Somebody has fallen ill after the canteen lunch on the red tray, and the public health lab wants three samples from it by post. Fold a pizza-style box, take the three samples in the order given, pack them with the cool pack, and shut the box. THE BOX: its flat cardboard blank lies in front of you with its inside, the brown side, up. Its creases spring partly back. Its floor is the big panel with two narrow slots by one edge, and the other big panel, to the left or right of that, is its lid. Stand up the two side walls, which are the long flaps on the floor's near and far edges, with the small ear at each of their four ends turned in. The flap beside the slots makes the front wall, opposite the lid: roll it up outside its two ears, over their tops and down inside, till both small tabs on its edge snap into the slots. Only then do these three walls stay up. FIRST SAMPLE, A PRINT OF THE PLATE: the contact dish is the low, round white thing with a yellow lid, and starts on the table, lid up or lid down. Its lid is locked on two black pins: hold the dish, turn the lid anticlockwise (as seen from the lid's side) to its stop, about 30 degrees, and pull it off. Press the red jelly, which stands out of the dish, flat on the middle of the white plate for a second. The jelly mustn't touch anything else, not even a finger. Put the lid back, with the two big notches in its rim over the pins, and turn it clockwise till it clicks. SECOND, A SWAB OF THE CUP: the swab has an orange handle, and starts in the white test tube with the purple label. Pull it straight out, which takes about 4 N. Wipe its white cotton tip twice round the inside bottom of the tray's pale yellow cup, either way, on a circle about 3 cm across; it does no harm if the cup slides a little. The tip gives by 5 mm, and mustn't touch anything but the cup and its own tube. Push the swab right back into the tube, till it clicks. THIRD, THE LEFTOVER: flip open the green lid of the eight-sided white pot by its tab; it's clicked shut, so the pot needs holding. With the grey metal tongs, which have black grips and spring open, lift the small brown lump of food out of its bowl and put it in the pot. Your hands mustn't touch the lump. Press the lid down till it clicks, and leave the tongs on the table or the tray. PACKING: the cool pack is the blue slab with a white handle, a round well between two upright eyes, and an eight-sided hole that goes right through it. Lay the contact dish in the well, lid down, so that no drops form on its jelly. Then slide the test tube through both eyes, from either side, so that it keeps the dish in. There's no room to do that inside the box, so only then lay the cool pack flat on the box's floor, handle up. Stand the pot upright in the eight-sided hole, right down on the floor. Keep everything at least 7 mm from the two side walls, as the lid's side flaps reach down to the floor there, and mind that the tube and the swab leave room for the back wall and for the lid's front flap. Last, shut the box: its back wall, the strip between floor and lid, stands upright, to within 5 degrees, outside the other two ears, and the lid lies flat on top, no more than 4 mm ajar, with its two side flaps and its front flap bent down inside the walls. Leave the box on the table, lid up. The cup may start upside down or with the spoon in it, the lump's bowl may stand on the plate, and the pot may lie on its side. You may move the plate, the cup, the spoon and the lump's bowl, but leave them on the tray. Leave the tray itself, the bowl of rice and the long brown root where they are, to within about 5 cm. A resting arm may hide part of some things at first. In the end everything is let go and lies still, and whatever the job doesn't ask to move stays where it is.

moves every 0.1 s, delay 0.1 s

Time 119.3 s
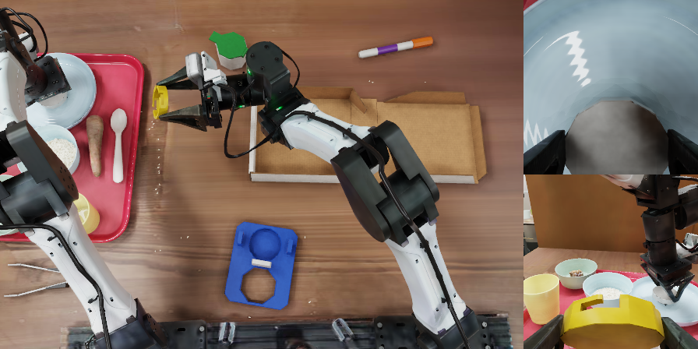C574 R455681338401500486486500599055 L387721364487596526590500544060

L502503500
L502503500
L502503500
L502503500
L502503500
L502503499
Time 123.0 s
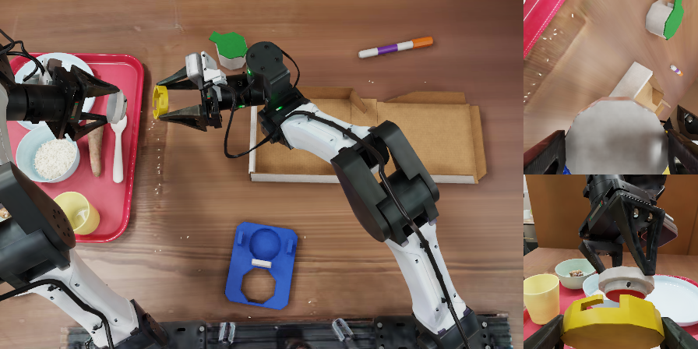C574 R455681338401500486486500599055 L433687340568567530542431559060

L520468497506495489490
L518471499506496492490
L516472500506497493490
L514473500506498494490
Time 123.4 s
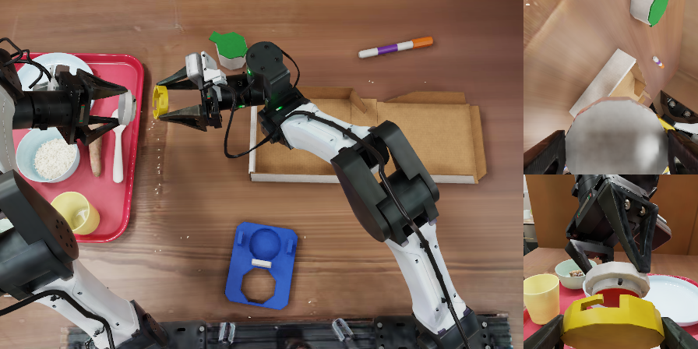C574 R455681338401500486486500599055 L438685339573560533532428561060

L512474500506498495490
L511474500506498496490
L512473499506498496490
L510473499507498496490
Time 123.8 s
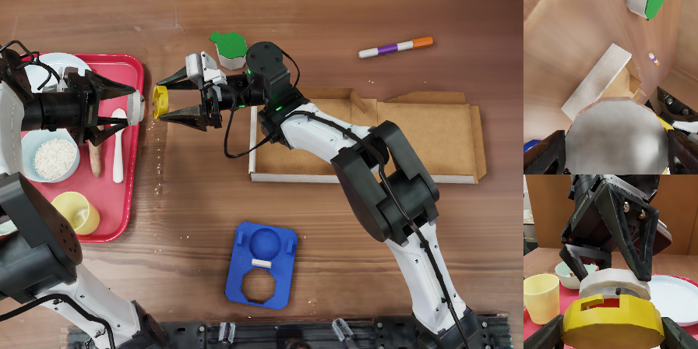C574 R455681338401500486486500599055 L442685338574558533529427562060

L507474500507498497490
L504474500506499498490
L503474500506499498490
L503474500507499498490
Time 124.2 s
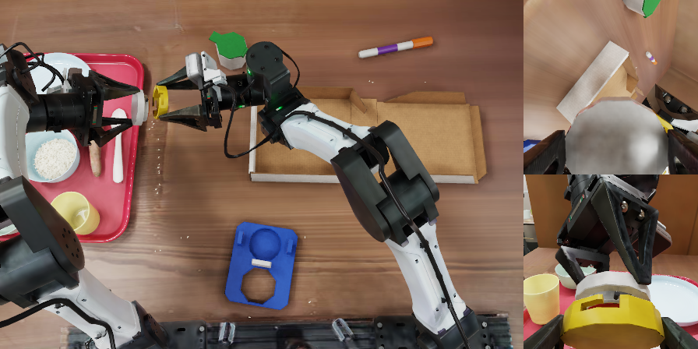C574 R455681338401500486486500599055 L443684338575557534528427562060

L502474500507499498490
L502478500506499498490
L501487501503500499490
L499495501
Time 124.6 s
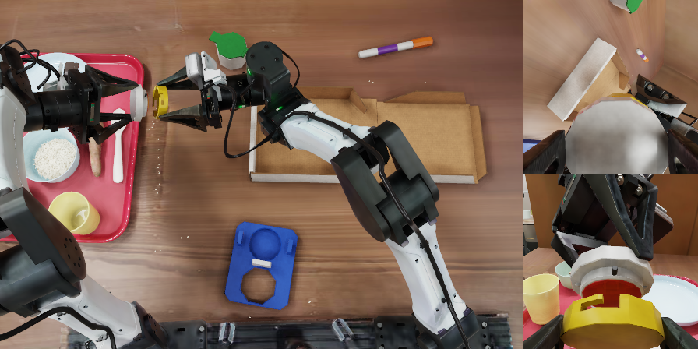C574 R455681338401500486486500599055 L444678338575554537526423558060

L498498501
L498498502
L498498502
L498499502
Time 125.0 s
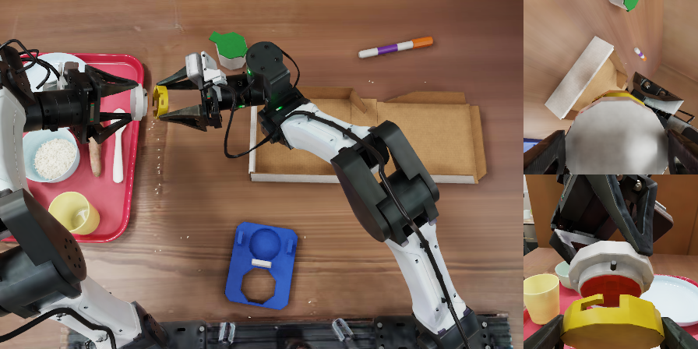C574 R455681338401500486486500599055 L444678338576554537526423558060

L498500502
hold
L499502501
L500503500
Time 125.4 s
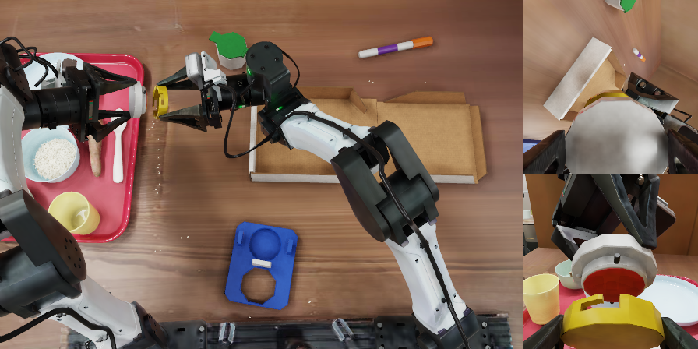C574 R455681338401500486486500599055 L444677339575554538526422557060

L500503500
L500503500
L500503500
L499503500
L499503500
L500503500
L500503500
L500502500
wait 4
L502503500
L505504501
L507506500
L509508500
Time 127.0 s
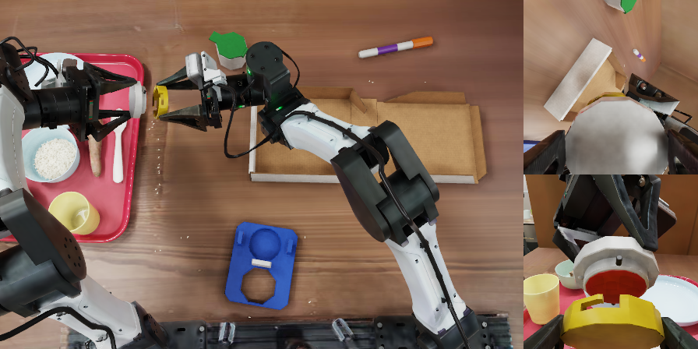C574 R455681338401500486486500599055 L444678340575554538527422556060

L509508497
L506505496497499499490
L504503496
L504503496
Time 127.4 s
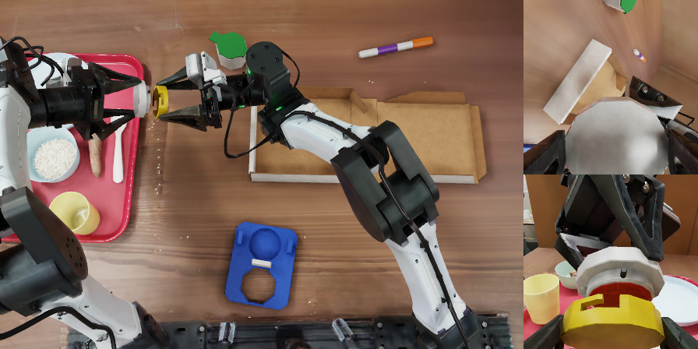C574 R455681338401500486486500599055 L445679340576554538527422557060

L504503496
L504503496
L503500497
L502497498
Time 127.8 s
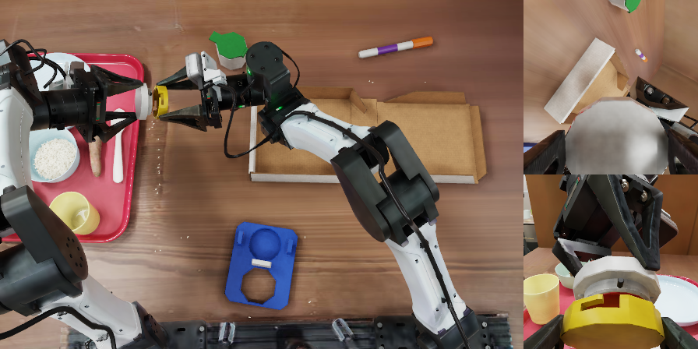C574 R455681338401500486486500599055 L446680339576554537526423558060

L501496499
L501496499
L500496499
L500498499
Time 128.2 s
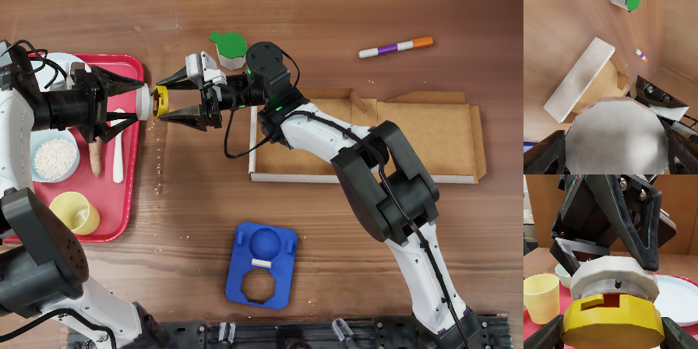C574 R455681338401500486486500599055 L446680339575554537526423558060

hold
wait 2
L502500501503501500490
L503500502506502501490
L503499501505502500490
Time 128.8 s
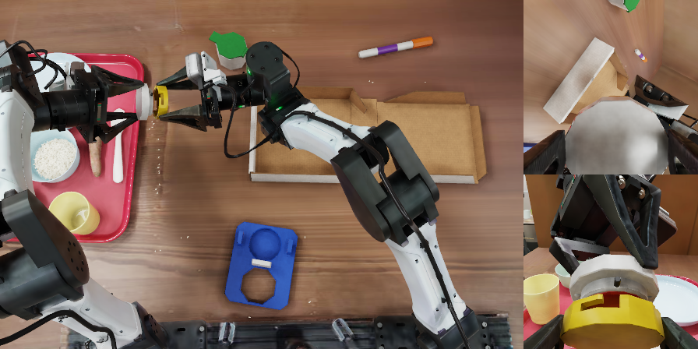C574 R455681338401500486486500599055 L446680339575554538527422557060

L503498500503502500490
L504498501503502499490
L506499501503502499490
L507500501503502499490
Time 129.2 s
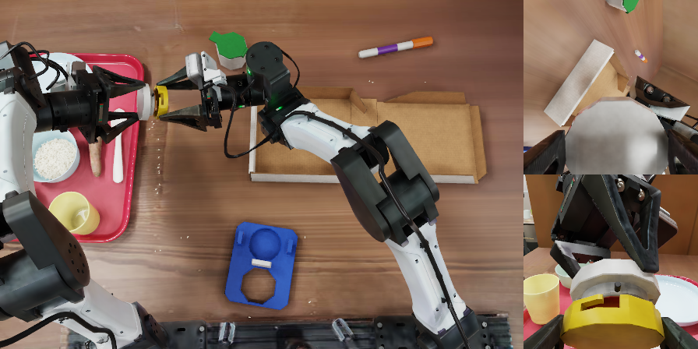C574 R455681338401500486486500599055 L447680339575554539527422556060

L508499501
L508499501
L509500501
L510501501
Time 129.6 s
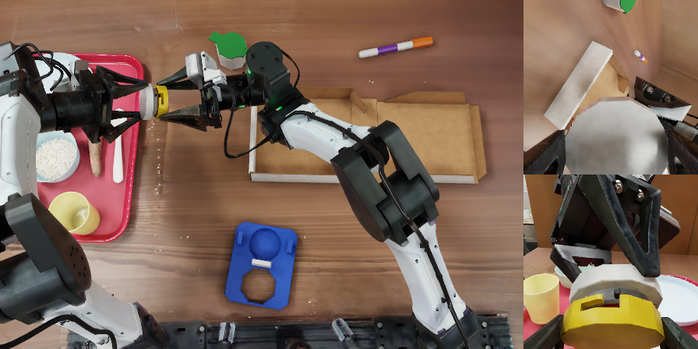C574 R455681338401500486486500599055 L448681340575553540529420553060

L511502500
L511502500
R500498499 L509502500
R500498498 L506501500506504499490
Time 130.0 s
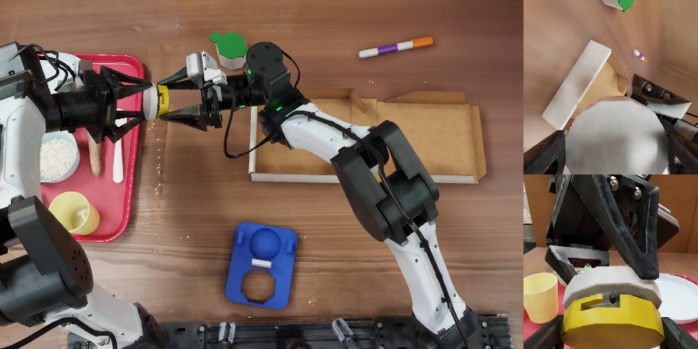C574 R455681338401500487487501599055 L450681340575553540529420553060

R500498499 L503500501513506500490
R500498499 L503499500518509501490
R500497499 L502499500522510502490
R499497498 L502499500524511502490
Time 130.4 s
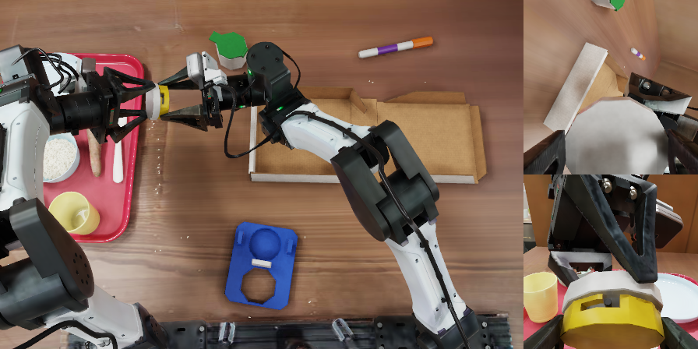C574 R455681338401501487487500599055 L450681340576550542532416543060

R499497498 L502498500525512502490
R499497499 L502498501526513504490
R499498499 L501499500527513504490
R499498499 L501499501527512503490
